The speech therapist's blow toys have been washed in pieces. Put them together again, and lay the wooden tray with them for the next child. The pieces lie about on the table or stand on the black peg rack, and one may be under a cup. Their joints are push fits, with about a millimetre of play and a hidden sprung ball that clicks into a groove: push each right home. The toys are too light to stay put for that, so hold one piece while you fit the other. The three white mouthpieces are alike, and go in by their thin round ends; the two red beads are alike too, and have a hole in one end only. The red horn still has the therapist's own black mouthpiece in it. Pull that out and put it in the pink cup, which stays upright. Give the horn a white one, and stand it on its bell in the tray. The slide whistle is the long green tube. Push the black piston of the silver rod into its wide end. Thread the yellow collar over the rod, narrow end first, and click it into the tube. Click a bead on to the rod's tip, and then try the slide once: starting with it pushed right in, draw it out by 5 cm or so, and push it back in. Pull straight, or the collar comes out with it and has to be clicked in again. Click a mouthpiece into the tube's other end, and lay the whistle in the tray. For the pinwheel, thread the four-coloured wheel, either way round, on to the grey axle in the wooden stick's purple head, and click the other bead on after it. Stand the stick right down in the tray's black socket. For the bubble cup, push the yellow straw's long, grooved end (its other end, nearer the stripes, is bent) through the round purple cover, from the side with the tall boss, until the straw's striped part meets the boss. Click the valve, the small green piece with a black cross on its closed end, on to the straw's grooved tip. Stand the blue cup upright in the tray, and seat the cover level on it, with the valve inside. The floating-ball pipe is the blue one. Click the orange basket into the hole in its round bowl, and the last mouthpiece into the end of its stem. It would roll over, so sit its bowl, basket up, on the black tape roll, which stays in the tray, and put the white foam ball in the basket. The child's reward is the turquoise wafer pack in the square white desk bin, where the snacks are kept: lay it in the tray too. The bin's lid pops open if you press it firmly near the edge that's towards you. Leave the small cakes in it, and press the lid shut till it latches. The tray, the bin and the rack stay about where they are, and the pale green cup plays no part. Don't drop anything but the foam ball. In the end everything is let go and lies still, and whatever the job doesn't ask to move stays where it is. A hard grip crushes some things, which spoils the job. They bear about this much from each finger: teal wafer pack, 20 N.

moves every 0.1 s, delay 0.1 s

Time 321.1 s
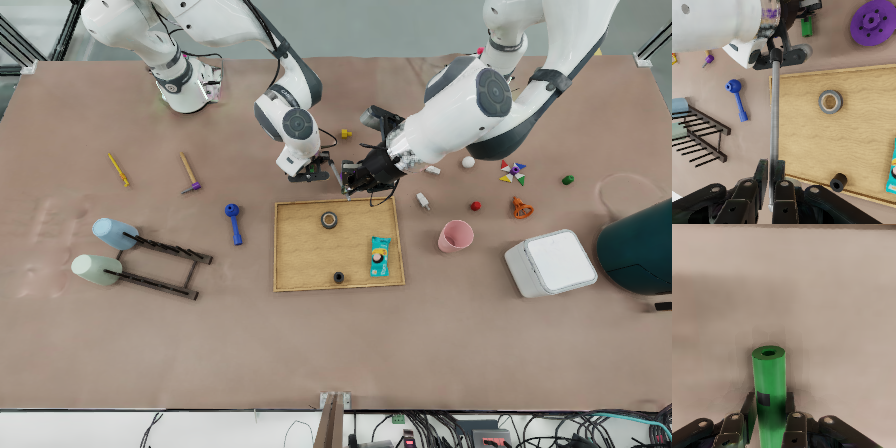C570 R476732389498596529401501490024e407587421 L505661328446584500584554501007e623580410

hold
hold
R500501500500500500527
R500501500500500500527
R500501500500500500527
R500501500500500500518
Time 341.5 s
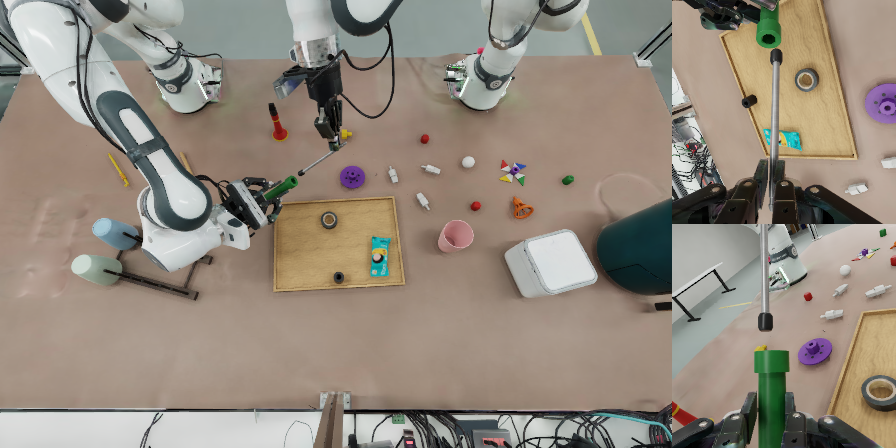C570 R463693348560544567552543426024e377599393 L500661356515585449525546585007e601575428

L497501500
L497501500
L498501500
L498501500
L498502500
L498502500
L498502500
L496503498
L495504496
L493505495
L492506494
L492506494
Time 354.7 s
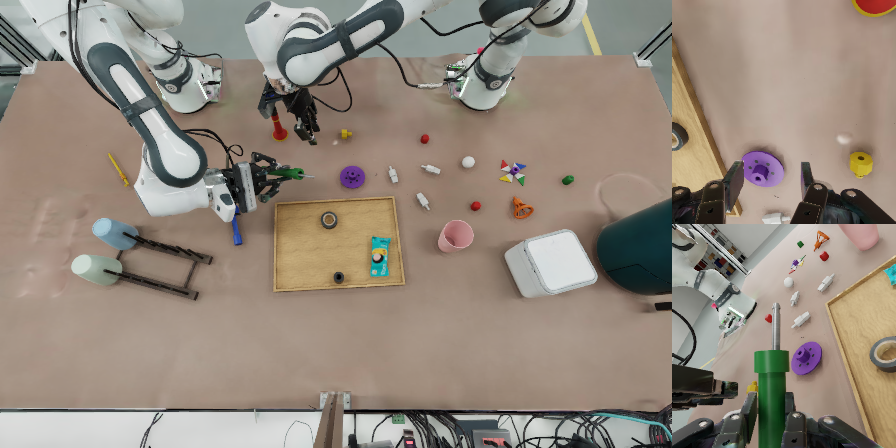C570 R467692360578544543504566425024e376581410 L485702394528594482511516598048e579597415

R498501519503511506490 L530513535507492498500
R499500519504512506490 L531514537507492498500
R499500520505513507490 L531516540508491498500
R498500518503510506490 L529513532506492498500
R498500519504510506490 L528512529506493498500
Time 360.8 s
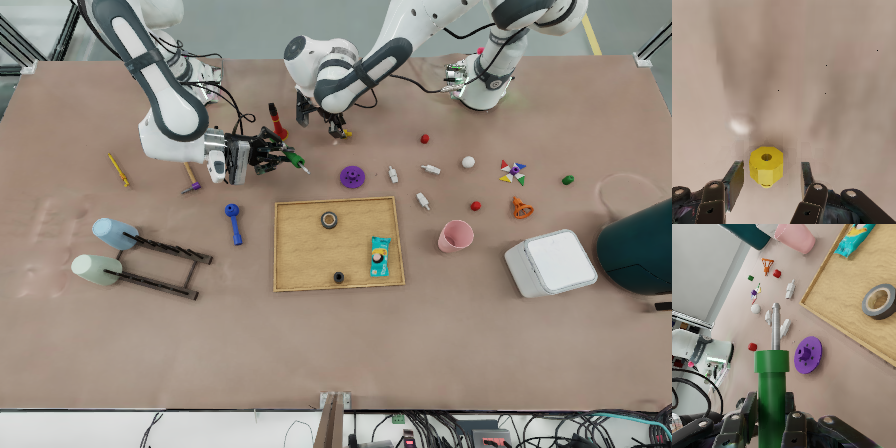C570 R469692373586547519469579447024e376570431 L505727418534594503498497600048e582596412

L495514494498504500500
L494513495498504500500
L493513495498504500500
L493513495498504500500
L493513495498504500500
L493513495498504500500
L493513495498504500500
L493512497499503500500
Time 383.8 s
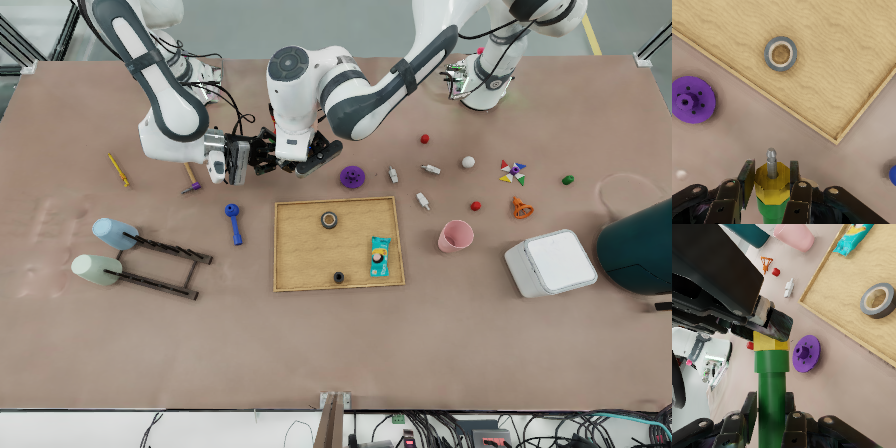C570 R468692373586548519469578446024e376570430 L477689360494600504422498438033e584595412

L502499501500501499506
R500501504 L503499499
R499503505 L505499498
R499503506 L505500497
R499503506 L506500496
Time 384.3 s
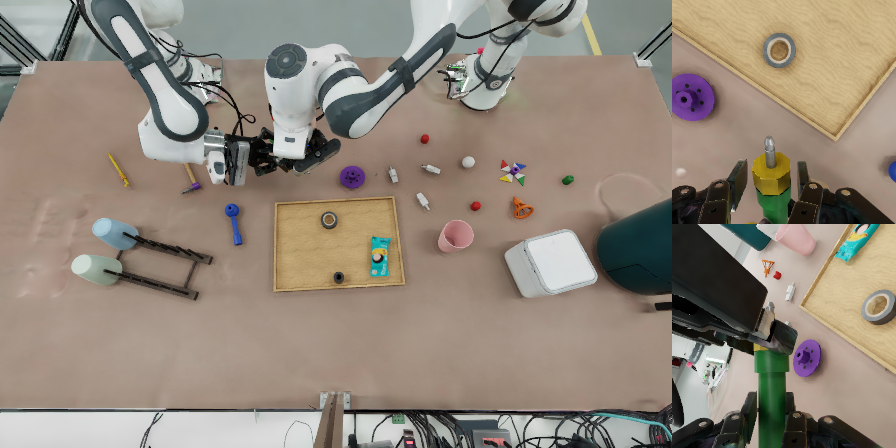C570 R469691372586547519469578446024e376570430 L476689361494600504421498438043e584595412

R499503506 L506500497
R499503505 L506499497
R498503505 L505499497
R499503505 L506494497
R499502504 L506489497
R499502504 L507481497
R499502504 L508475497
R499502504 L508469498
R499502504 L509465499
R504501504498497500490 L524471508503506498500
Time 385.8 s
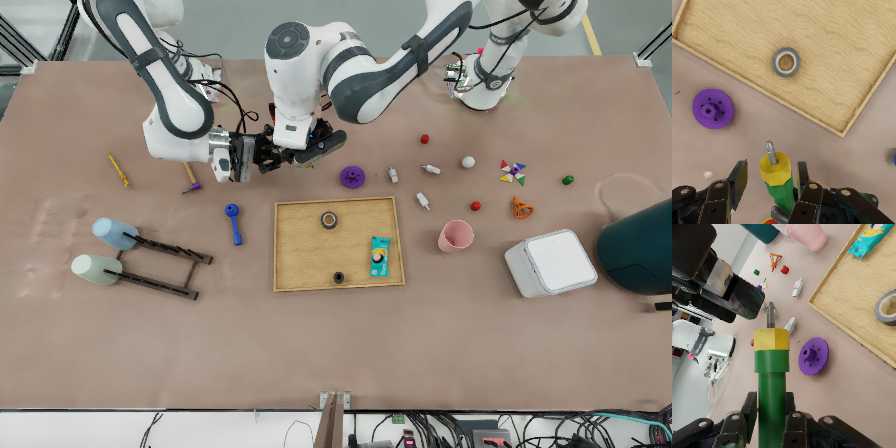C570 R472691374585547521473576441024e377570431 L482679361498600505416501446043e588590414

R516505494488487501490 L561494534509516497500
R514507493490489501490 L553494530507513498500
R515509493490488501490 L555493530507513498500
R516511493489487501490 L557493532507514498500
R517511492488486501490 L561494534508516498500
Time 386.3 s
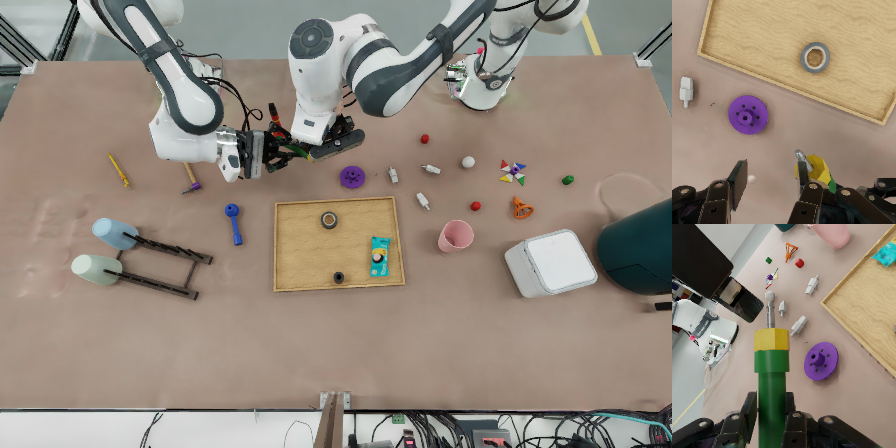C570 R476689375583550526480570431024e378571430 L495678367502599511408507461043e595583418

R515510492490489501490 L553494529507513498500
R516510492490489501490 L555497530507513499500
R516510492489488500490 L556499531508513499500
R518509492488486500490 L560502534509515499500
R515509491490489500490 L552501529507512499500
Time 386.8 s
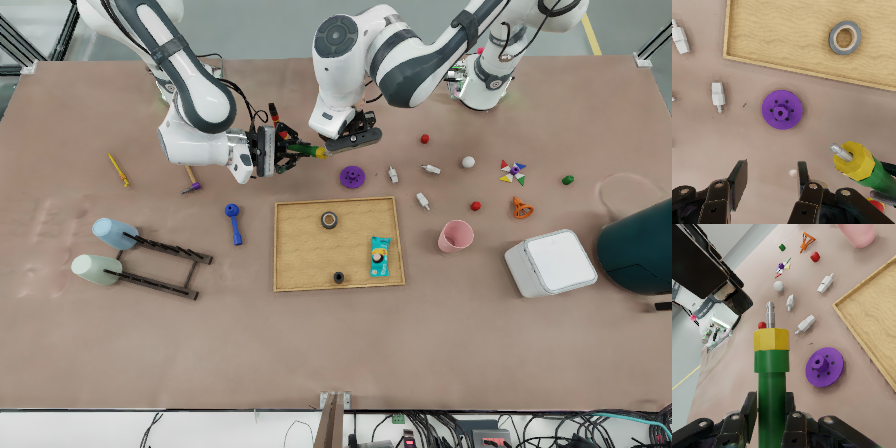C570 R480689375579552531490562422024e380572427 L509678373507598517403511478043e602577423

R516510490491489500490 L552505529507512499500
R517510491490488500490 L553508530508513500500
R518510491489486499490 L556512533509515500500
R516510491491488499490 L549509528508511500500
R517510490491488499490 L548513527507511500500
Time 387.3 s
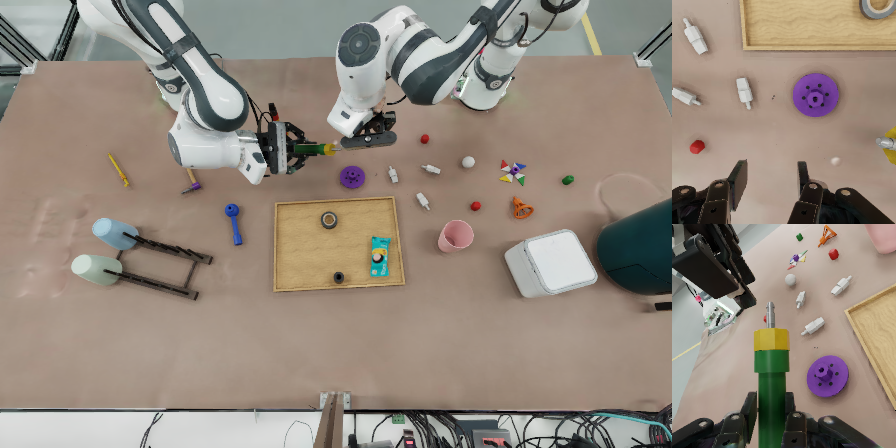C570 R485689376575555536500555416024e381574425 L522682380512597523401514496043e606573428

R517510490490487499490 L548516527508512501500
R519509491489486498490 L550521529509514501500
R516508491491488498490 L542517525507510502500
R512508491494492499490 L542519525507510502500
R507509491496495499490 L542520525508511503500
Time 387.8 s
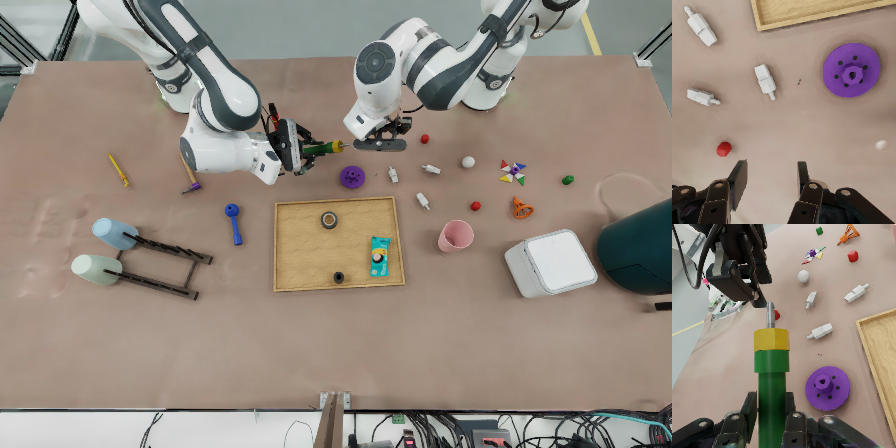C570 R490689375571557540512547412024e383576422 L535689386518594529402515512043e609571431

R504509491497496500490 L546523527509513503500
R503509492497497500490 L539518523507510503500
R503509492497497500490 L541519523507510503500
R503508492497497500490 L542520524508510503500
R503508492497497500490 L546522526509512504500
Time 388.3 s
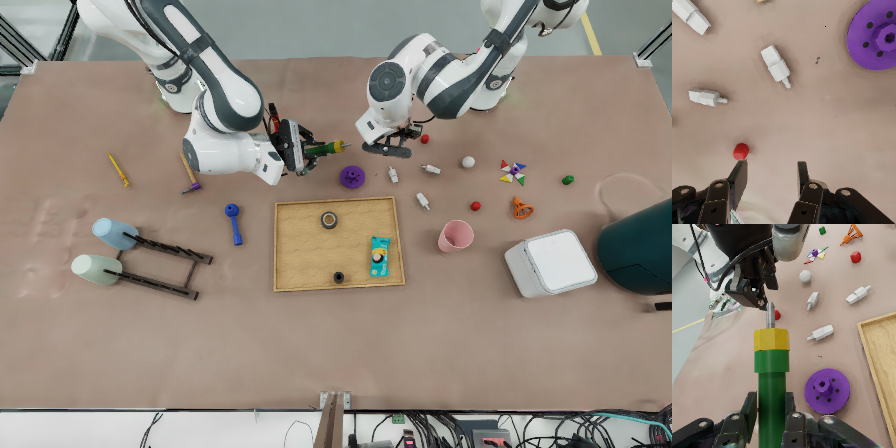C570 R490689375571557541513546412024e384576421 L545698391523591534405513528043e610571431

R503508492497497500490 L540517522507509503500
R503508492497497500490 L540519523507509504500
R503508492497497500490 L542520523508510504500
R503508492498498500490 L544523525509511504500
R502507494 L539519521507509503500
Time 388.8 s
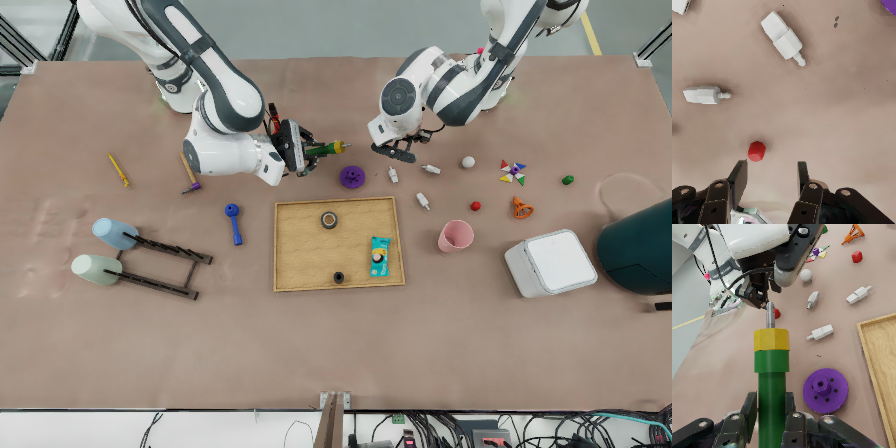C570 R491690374570558541514545412024e384577420 L556706397527588539410508543043e611571430

R502505496 L536518519506508503500
R500503498 L532517517506507503500
L530516515506507503500
L529516514505506502500
L525514511504504502500
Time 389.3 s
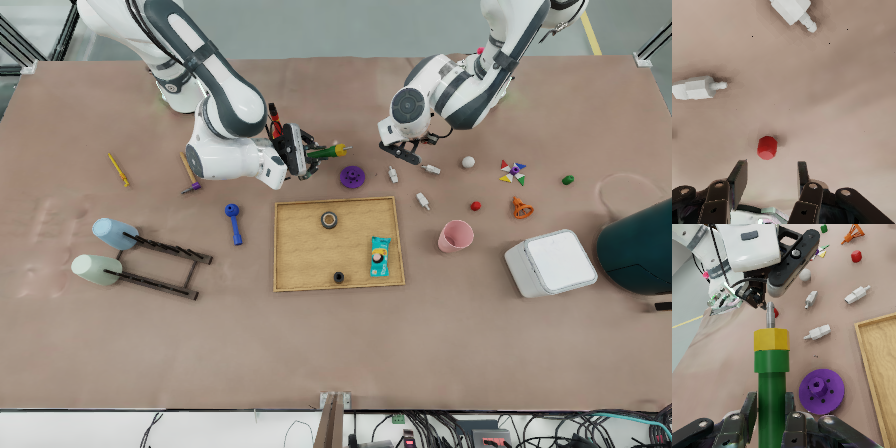C570 R491691373570558541515545412024e385578418 L564712402529586542415503552043e612571430

L522514510503503502500
L520513509503502501500
L519513509502502501500
L519513509
L519514509
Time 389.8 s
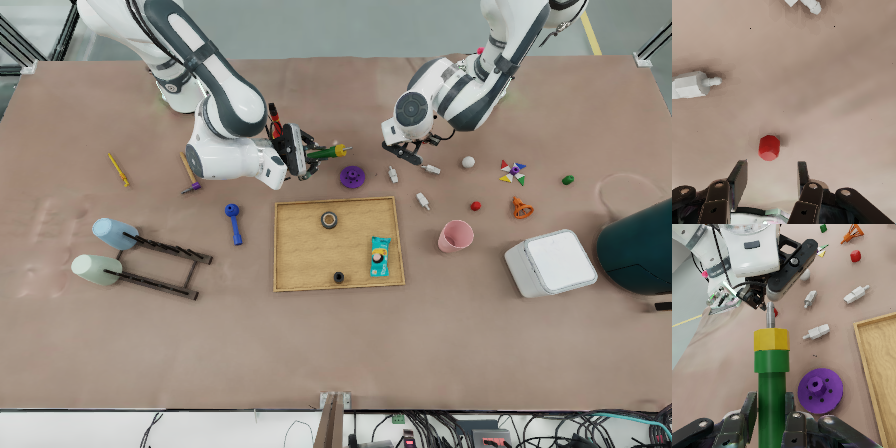C570 R491691373570558541515544412024e385578418 L566715404529585543416501555043e612571429

L519513508
L518511507
L517508506
L516506504
L516505504
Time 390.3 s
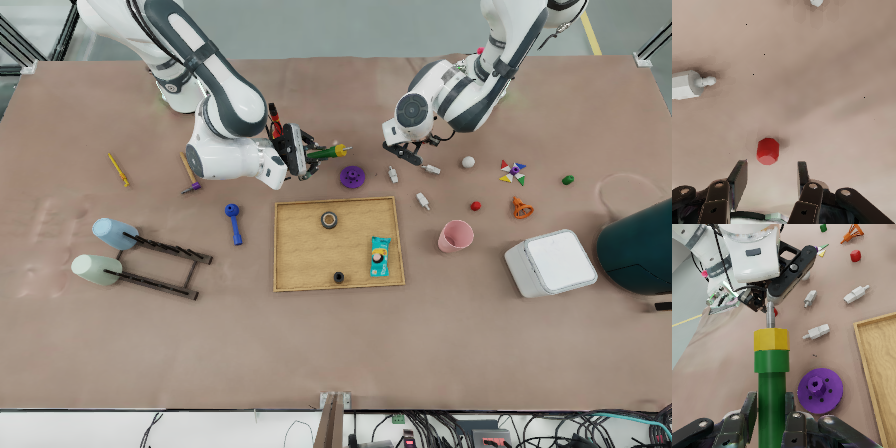C570 R491692373570558541515544412024e385578418 L567718405529585543416501555043e612572428

L516505504
L516505504
L516505504
L516505504
L515504503
L511502502
L506499501
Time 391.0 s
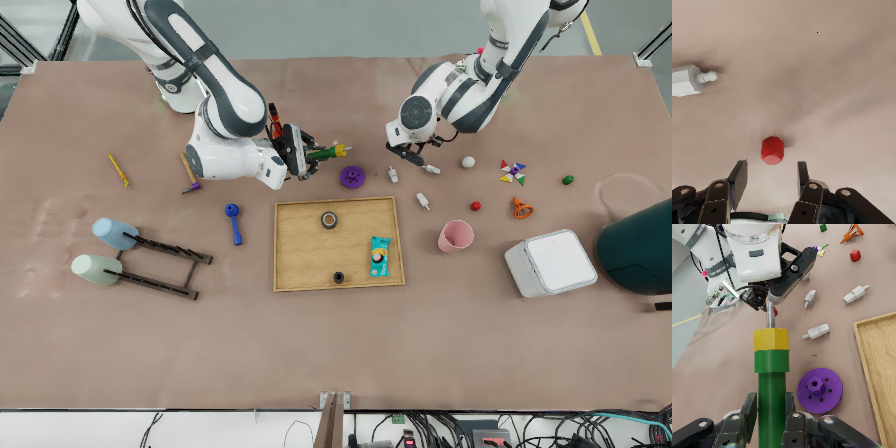C570 R491692373570558541515544412024e385578418 L570719406529585545417499555043e612572428

L502497500
L500496499
L499496499
L499496499
L499496499
L499496499
L499496499
L499496499
L499496500
L499497500
L500498501
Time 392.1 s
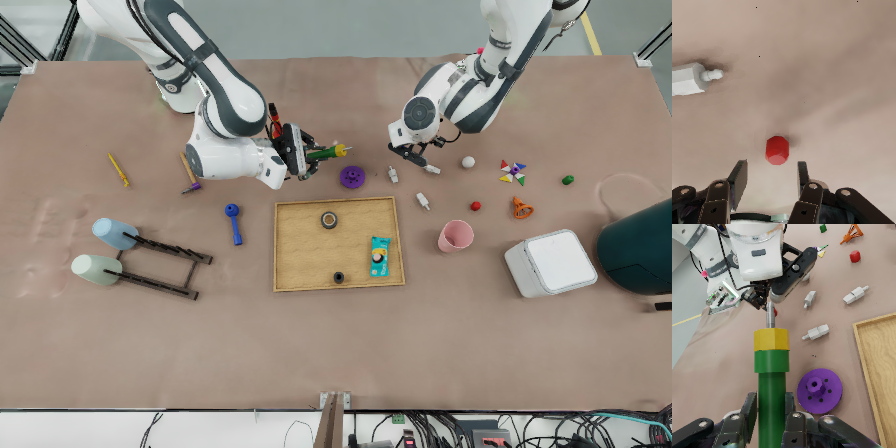C570 R491691373570558541515544411024e385578418 L571719406529585544417499555043e612572428

L500498502
L500499503
L500499503
L502507508501506500500
L504515512501512500500
L504515513501510500500
L503519515501510500500
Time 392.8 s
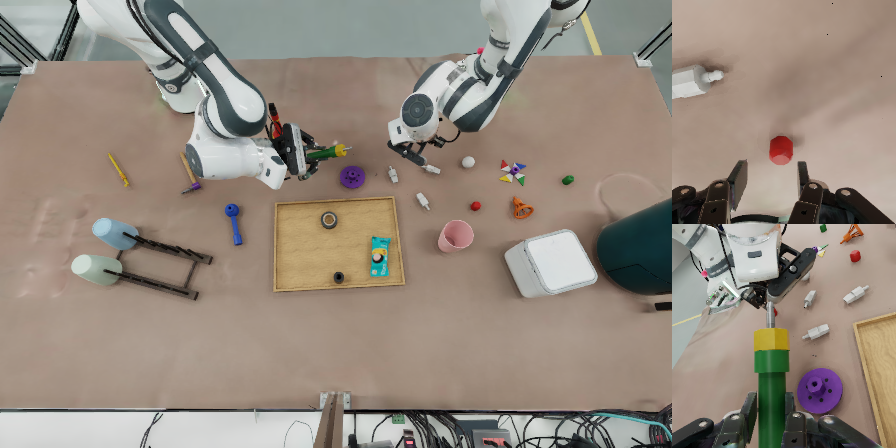C570 R491691373570558541515544412024e385578418 L572720406532585541420500561043e612571429

L502521514502509500500
L501521512502508500500
L500521512503505500500
L499521512503502500500
L499520511503501500500
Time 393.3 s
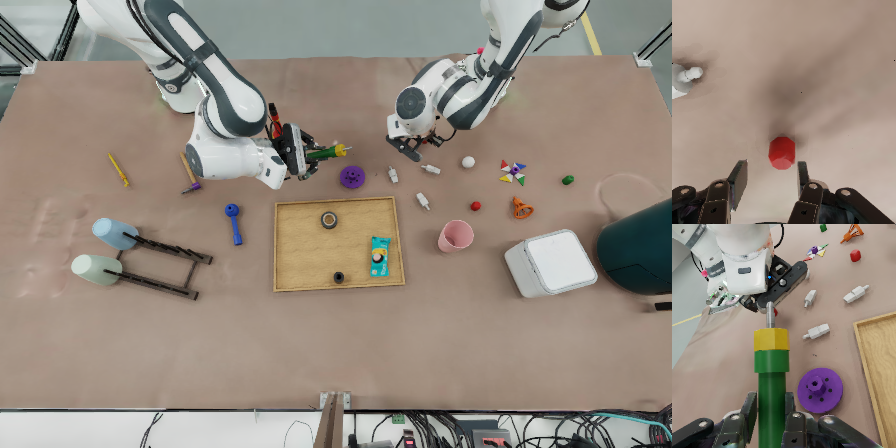C570 R491691373570558541515544412024e385578418 L575724409536586537427501569043e611572428

L499519510
L499519509
L498516508502498500500
L499515507502498500500
L499515507502497499500
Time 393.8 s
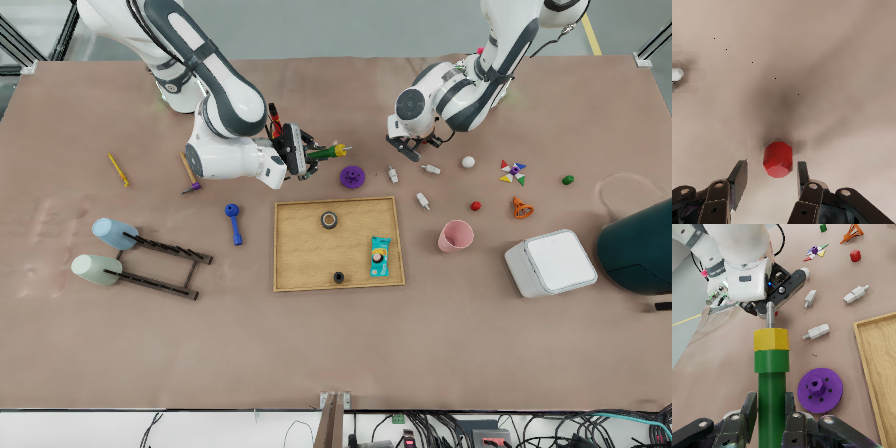C570 R491691373570558541515544412024e385578418 L575727411536586536429500570043e611573426

L499514506502497499500
L498513506502497499500
L497512506502497499500
L497511505502498499500
L497511505502498499500
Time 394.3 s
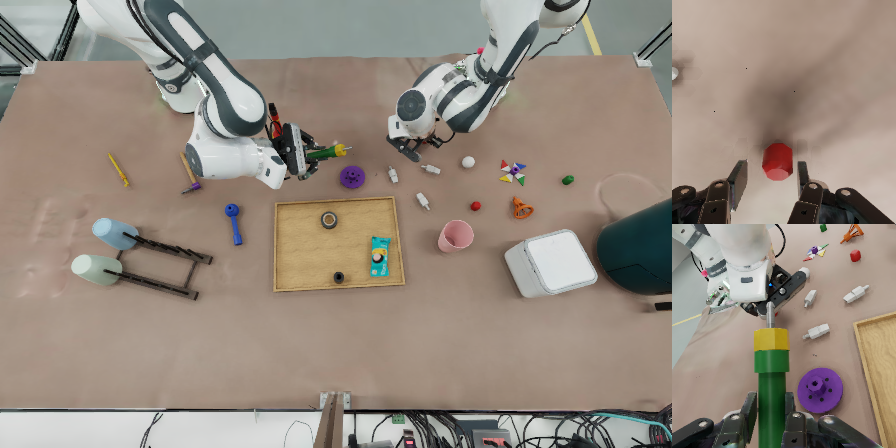C570 R491691373570558541515544412024e385578418 L576728411536586537429500570043e611573425

L497510505502497499500
L497510505502497499500
L497510505502497499500
L497510505502497499500
L497510505502497499500
L497510505502497499500
L496510505
L496508503
L496504501
L496501498
L496499496
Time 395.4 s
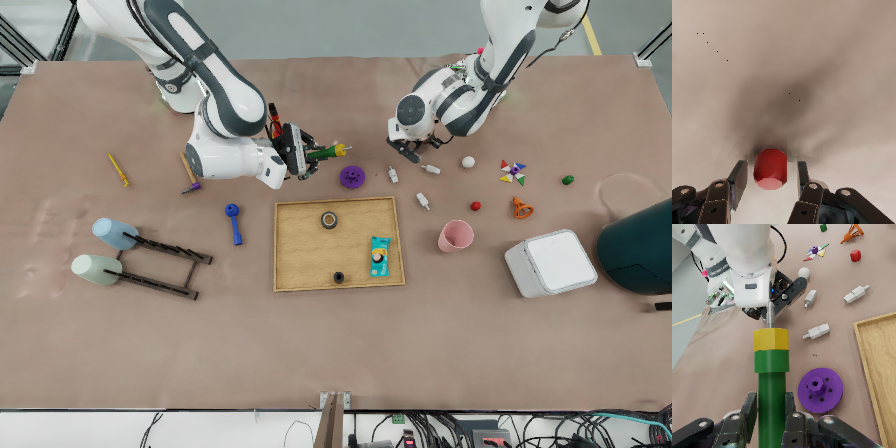C570 R491691373570558541515544412024e385578418 L576731413536585539427499569043e610575422

L496498496
L496498496
L496498496
L496498496
L496498496
L497499497
L499499499
hold
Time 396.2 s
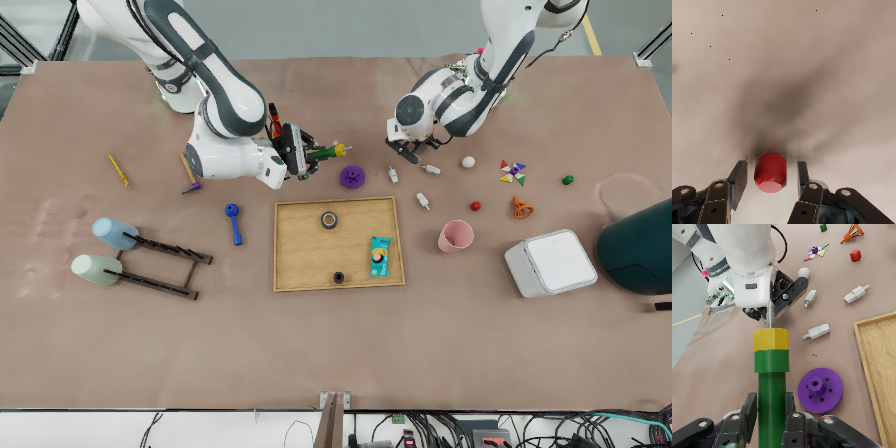C570 R491691373570558541515544412024e385578418 L575731412536585539427499569043e610575422

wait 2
L503499502
L505499504
L505499503
L504499503
L504499503500500500460
L504499503500500500460
L504499503500500500460
L504499503500500500475
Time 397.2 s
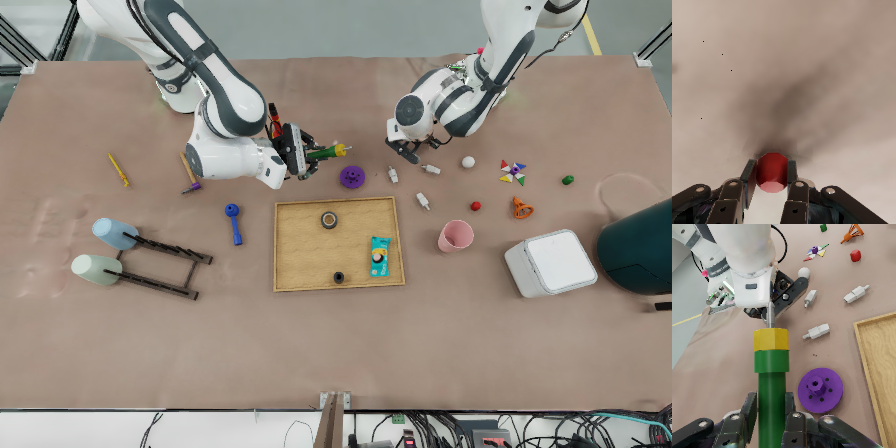C570 R491691373570558541515544412024e385578418 L575731412536585539427499569026e610575422

L504499503500500500475
L504499503500500500475
L504499503
L504499503
L504499503
L504499503
R501505497500499499490 L504489503
R501510494499498499490 L504478503
R501513493499497499490 L497466497502498504490
R502516492499497499490 L488455490503495508490
R503517493499496499490 L486456486503495509490
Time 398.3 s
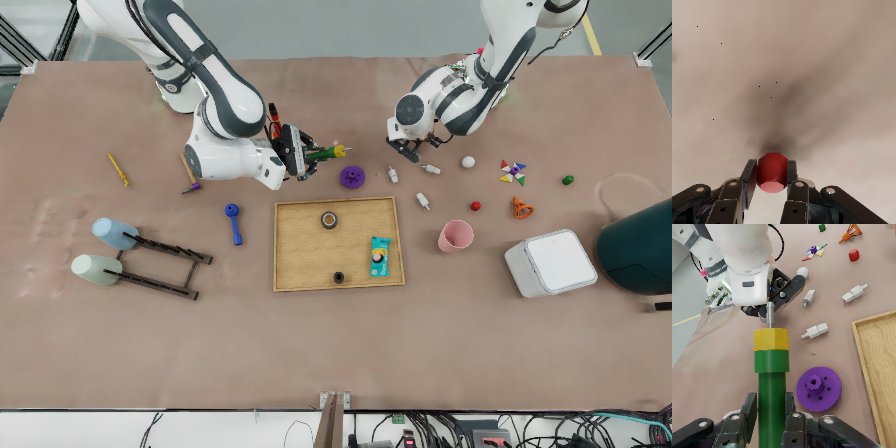C570 R490692373570558541515544412024e385578418 L575728413535584541426498568026e610574424

R504515493499496498490 L480456479503493512490
R505512493498496498490 L474458477505491515490
R506510493498497498490 L472463479506491516490
R506508494499497499490 L469464476507491517490
R505507494499497499490 L466465474507490518490
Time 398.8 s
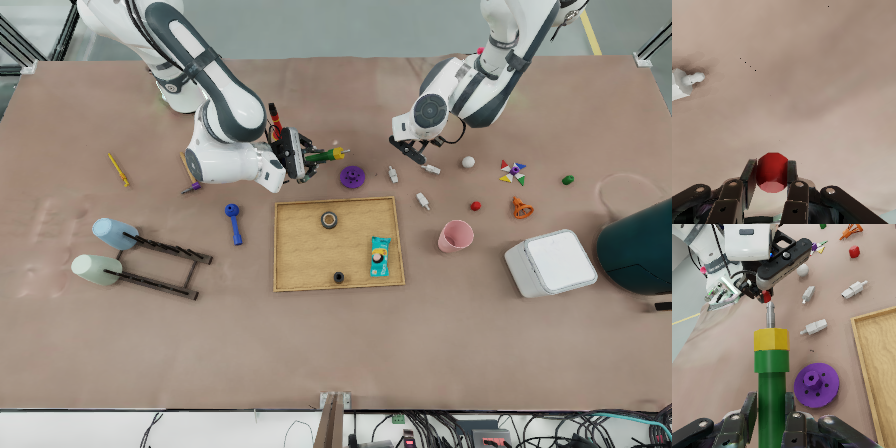C570 R490694372570558541516544412024e385579417 L569716406520586547421485560026e614570432

R505508494499497499490 L467468476507491517490
R505508495499497499490 L466466475507491518490
R505508495499497499490 L464465474508490518490
R505508495 L466467475507491518490
R505508495 L464467473508490518490
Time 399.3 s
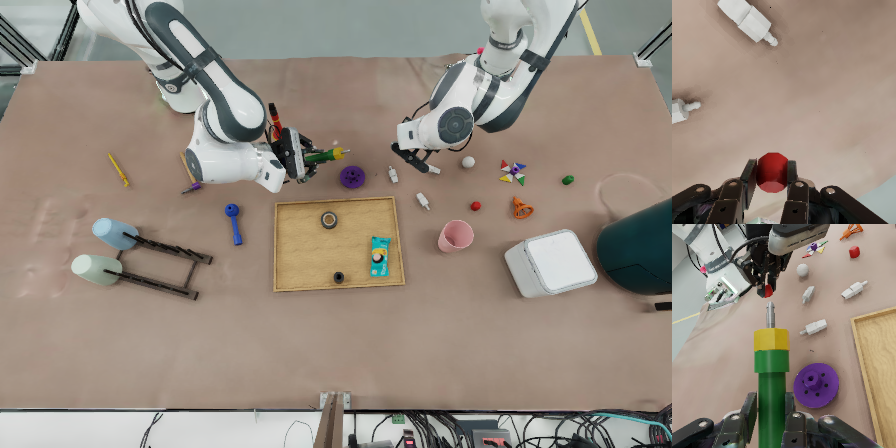C570 R490694372570559541516544412024e385579416 L559707398499584554419468548026e616570431

R505508495 L462467472508490520490
R506507495 L463470474508491519490
R505506496 L461470472509490520490
R504504498 L459469470509490521490
R502501499 L461471471509491520490
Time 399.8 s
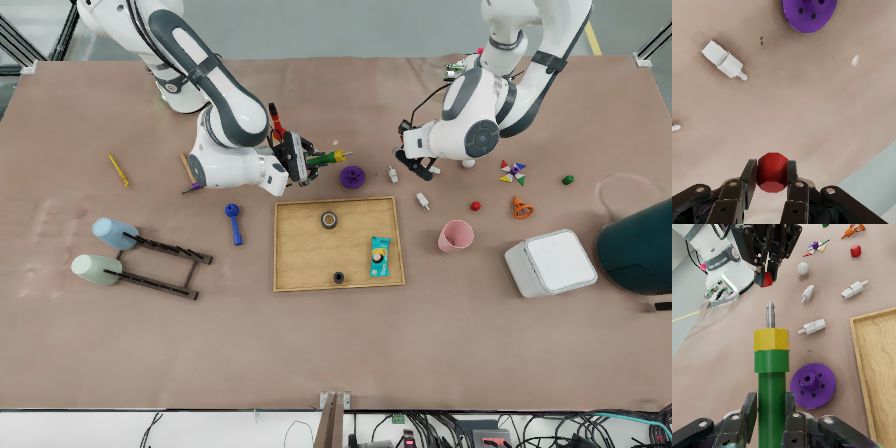C570 R491696371569558543518543412024e386580414 L550698390479578558420451536026e618570429

L461470469509490520490
R501498501 L459468467509490521490
L462470469509491520490
L461468468509491521490
L459467466509490522490
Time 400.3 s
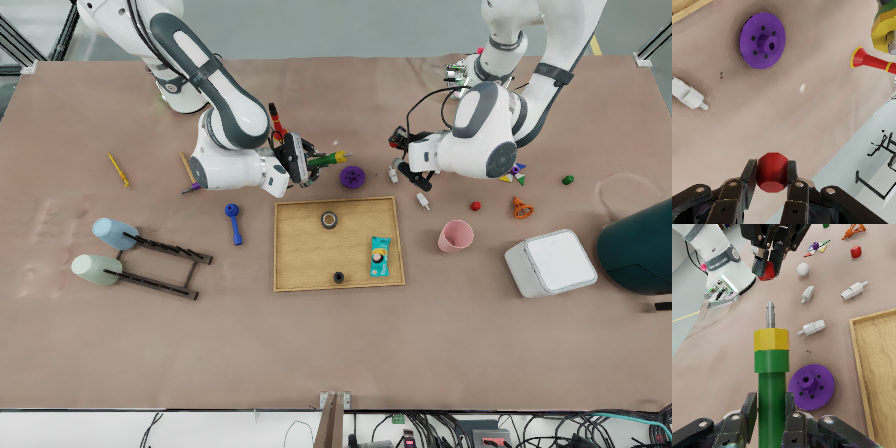C570 R491696371569558543518543412024e386581413 L539690381459568561427436522026e620573422

L461469468508490521490
L460470468507490521490
L461472471507491520490
L463474473506492519490
L465479478505494516490
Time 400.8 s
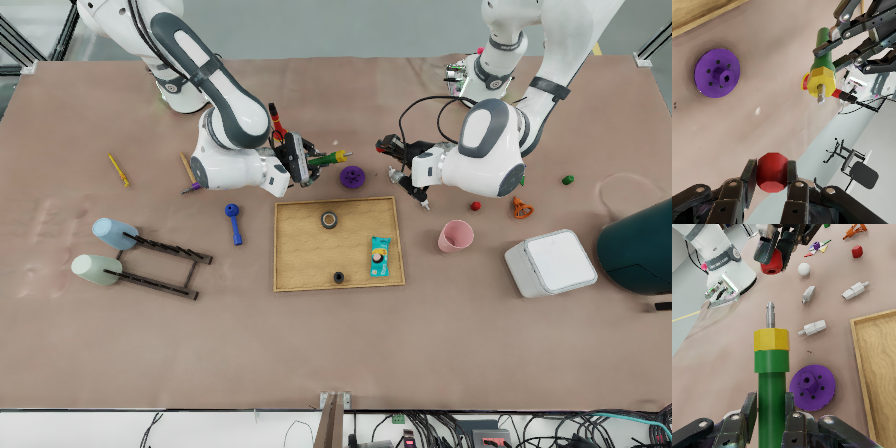C570 R491696371569558543519543412024e386581414 L529683373441554560437423507026e621576416

L468484481503495514490e499513481
L471486484502496512490e498511484
L476488486501497510490
L478491488500498508490
L479493488500498507490
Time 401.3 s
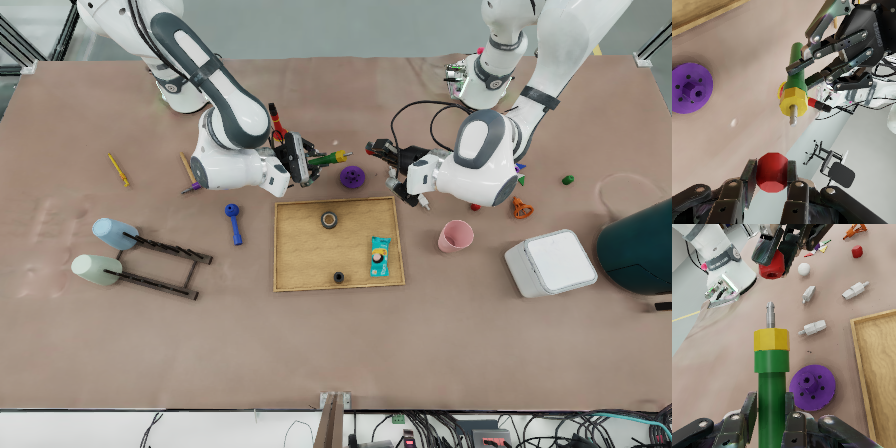C570 R491696371569558543519543412024e386581414 L522681370435547560443418502026e621579411

L479495489500498507490
L480495488499498506490
L480496488499497506490
L480496488499497506490
L482494488499497506490
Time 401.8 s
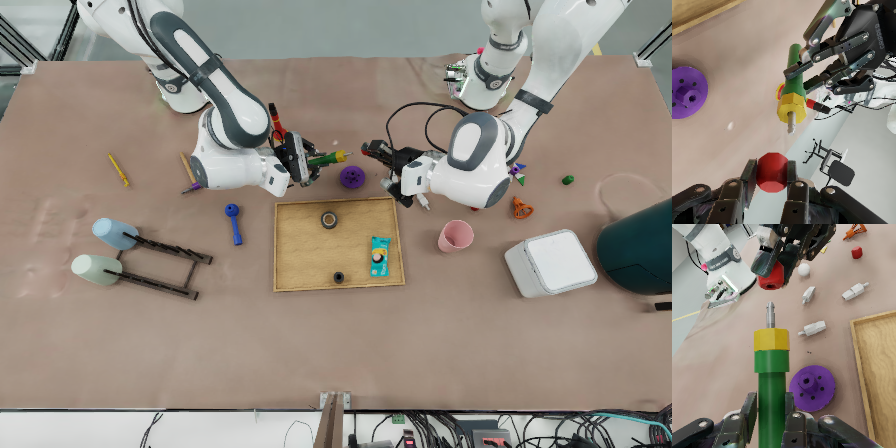C570 R492696371569558543519543412024e386581414 L519682370435546560444417502026e620580410

L483493488500497506490
L485491488500497506490
L486491487500497506490
L487491488500497506490
L487491488500497506490
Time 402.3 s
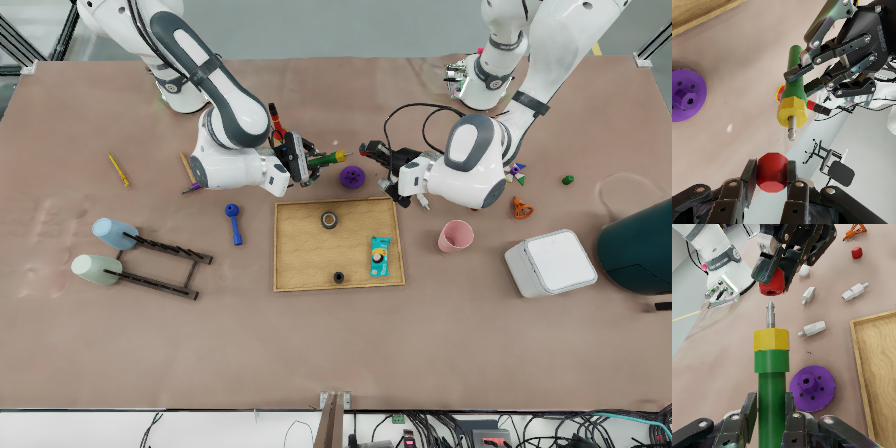C570 R492696371569558543519543412024e386581414 L518683371435546560444417502026e620581409

L487491488500497506490
L487491488499497506490
L487490488499497506490
L489492490499498505490
L491494492499499504490
L491495493499499504490
L492495493499499504490
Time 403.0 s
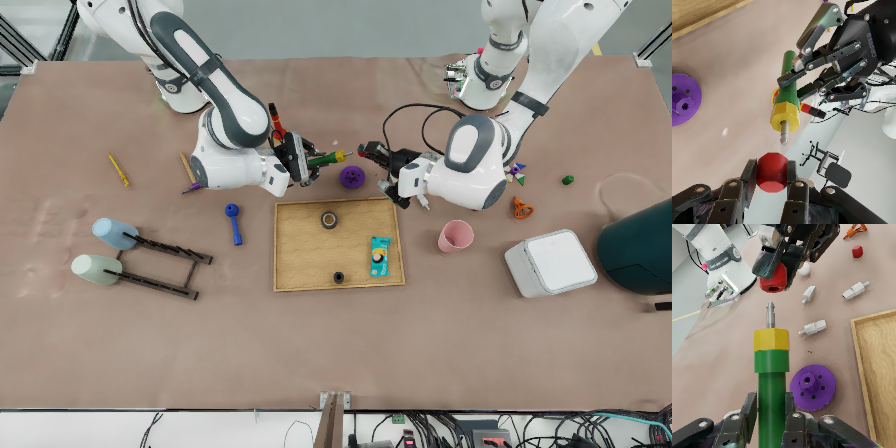C570 R491696371569558543519543412024e386581414 L517682369433545559445416501026e620581408

L492495493499499504490
L492495493499499504490
L493495493499499504490
L493495493499499504490
L494496494500499504490
L494497495500499503490
L495497496500499503490
L495496496500499503490
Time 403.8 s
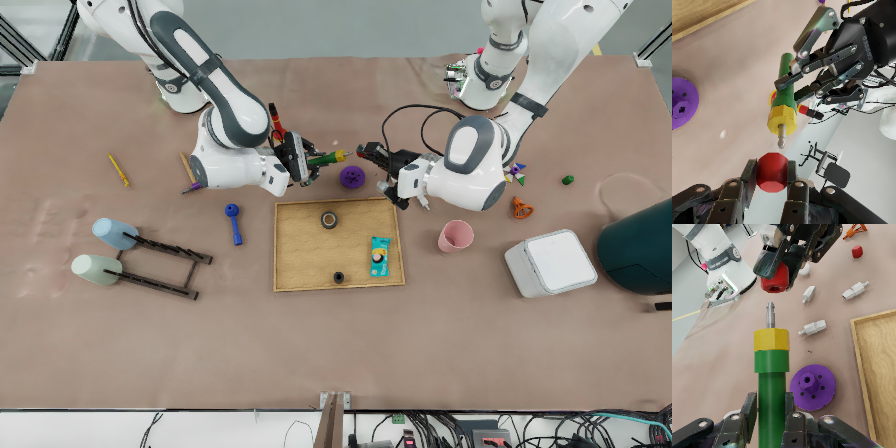C570 R491696371569558543519543412024e386581414 L516681369433544559446416501026e620582408

L495496496
L495496496
L495496496
L495496496
L496497497
L498498498
hold
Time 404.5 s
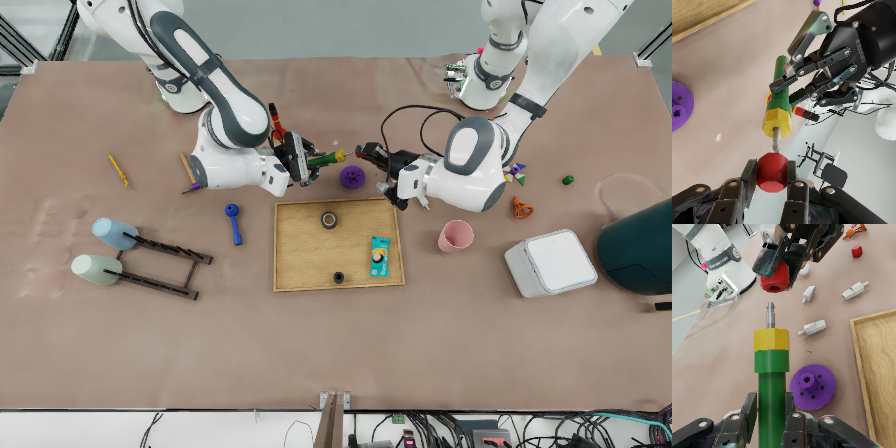C570 R491696371569558543518543412024e386581414 L515681368431543559448415501026e620582408

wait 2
L498501501
L497502502499499501490
L495503504
L495505505
L496505506
L497505505
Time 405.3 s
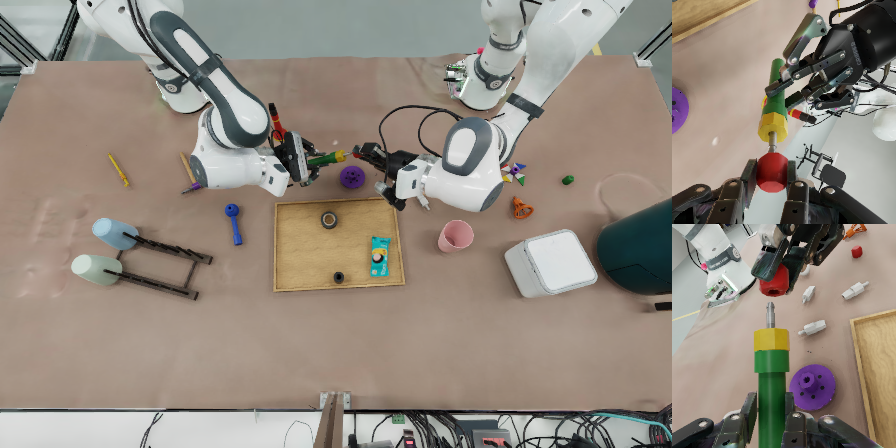C570 R491696371569558543518543412024e386581414 L513681368430542558449414501026e619582407

L498505505
L498505504
L499504504
L499503503
L500502503
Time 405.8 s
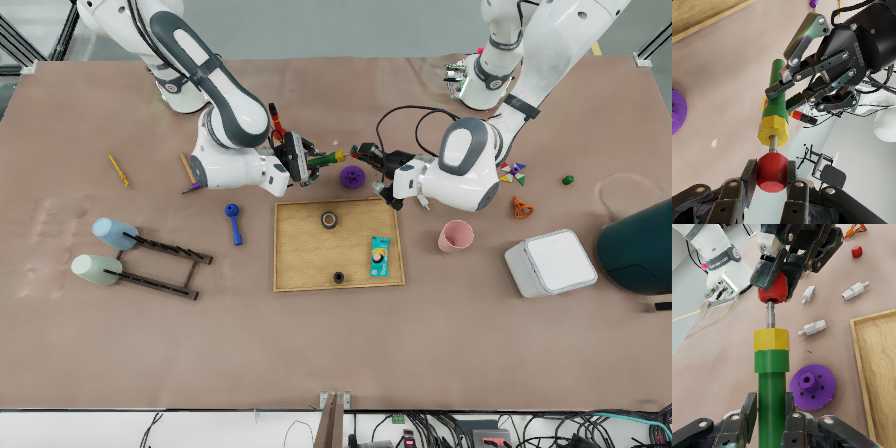C570 R491696371569558543518543412024e386581414 L512682368430542558449414501026e619583407

L501502503
L501502503
L501502503
L501502503
L501502503
L501501503
L501501503
L501501503
L501500502
L501500502
L501499502
L501499502
L501500502
L501500502
L501500502
L501500502
L501499502
L501499502
L501499501
L502499501
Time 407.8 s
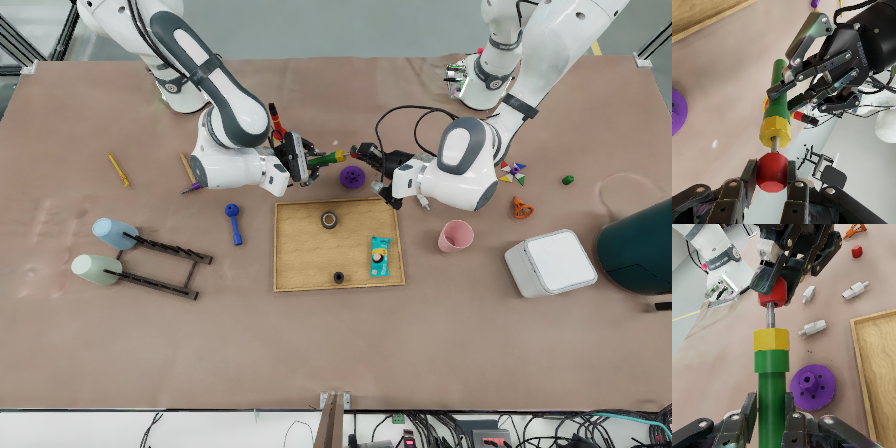C570 R491696371569558543518543412024e386581414 L512683369430542558449414501026e619583407

L502499501
L502499501
L501499501
L499500501
L497502501
L494503501
L492505501
L489506501
L491505500
L491505500
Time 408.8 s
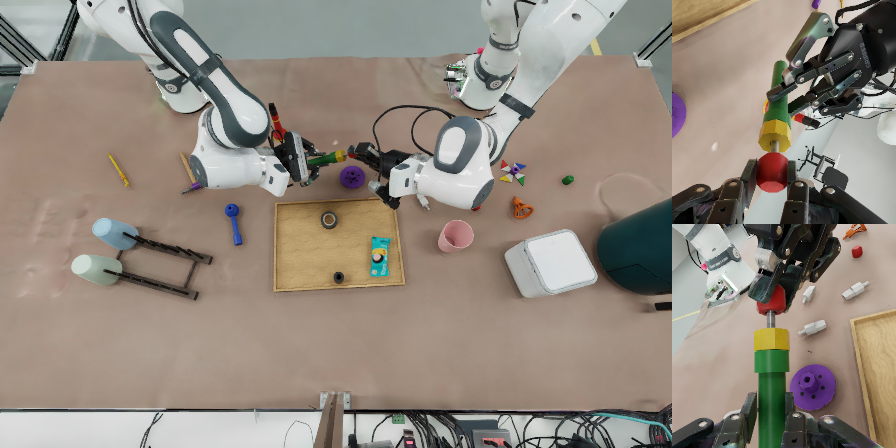C570 R491696371569558543518543412024e386581414 L510684370430543557449414501026e618583406

L490505499
L489505499
R501499498 L487506499
R501499498 L486506499
R501499498 L488505498
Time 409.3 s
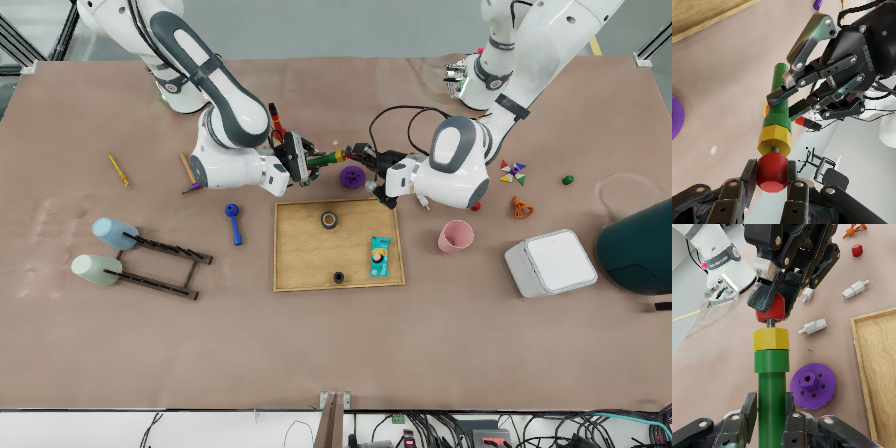C570 R491696371569558543518543412024e386581414 L508685370430543557448414501026e618584406

R501498498 L490504498
R502498498 L491503498
R502498499 L491503498
R502498499 L491503498
R502498499 L491503498
R502498499 L491503498
R502498499 L491503499
R503497499 L492503499
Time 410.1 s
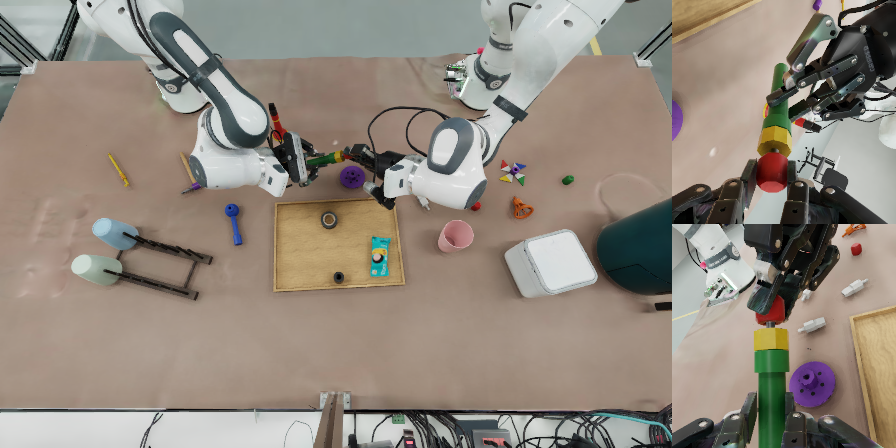C570 R490696371569559543518543412024e386581414 L507686370430543557449414501026e617584405

R504497500 L492503499
R504497500 L493502499
R504497500 L493502500
R504497500 L496501499
R504497500 L498499499
R504497500 L501498499
R504497500 L503496499
R504497500 L505495499
R504497500 L507493499
R504497500 L511491499
R503498501 L515489499
R502499501 L518487499
L521485499
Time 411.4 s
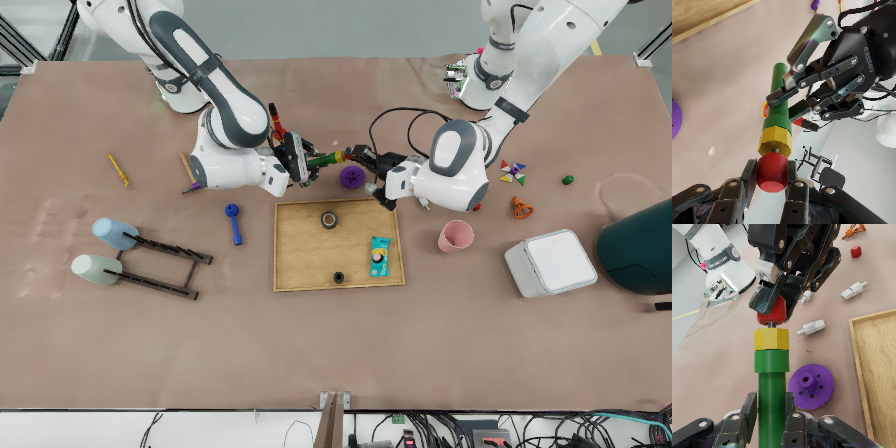C570 R491696370569559542519542411024e386581414 L508685369429541557450414500026e618585405

R499502502 L524485499
R496504502 L527484500
R494506503 L529484501
R493507503 L531484502
R493507503 L531485503
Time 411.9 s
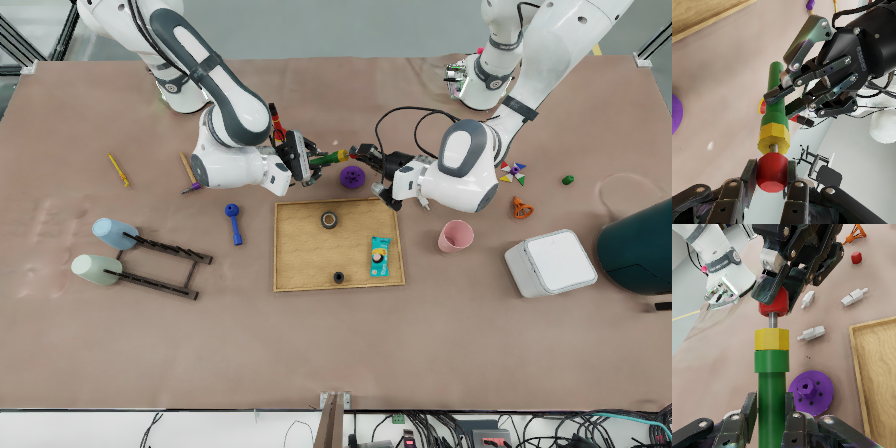C570 R493694370570558542519542411024e386581414 L512681368429540558451413500026e620583406

R493507503 L530486503
R493507503 L526489504
R493507503 L521492504
R493507503 L518493505
R493507503 L517494505
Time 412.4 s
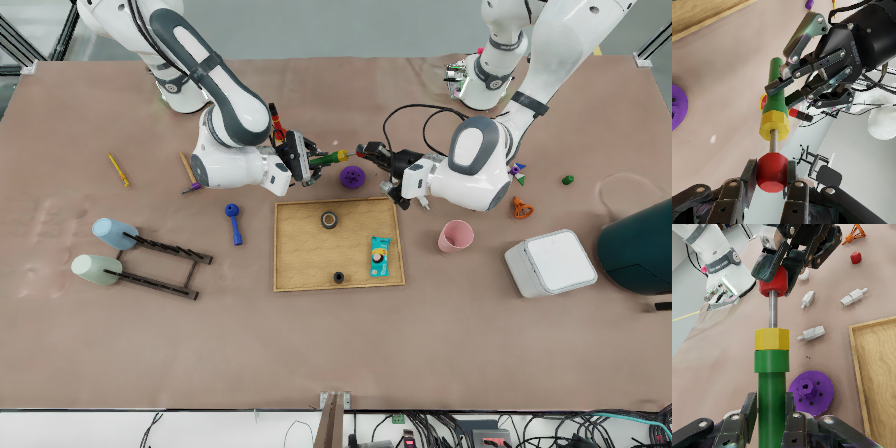C570 R493694370570558542519542411024e386581414 L516679367429540557451413500026e621581408

R494506503 L516494505
R496504502 L516494504
R498502501 L516493504
L516493503
L515493503
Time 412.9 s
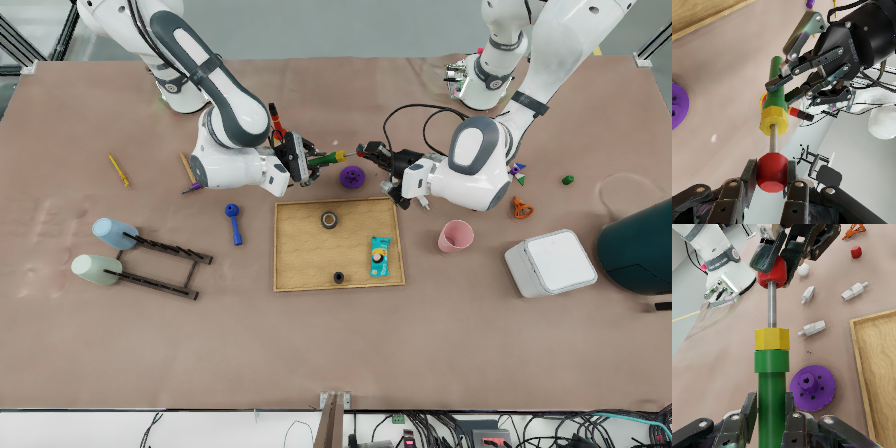C570 R491696371569558543518543412024e386581414 L516680368429540558450413500026e621581408

L515493503
L515493503
L515493503
L515493503
L515493503
L512495504
L508498504
L504500504
L502502503
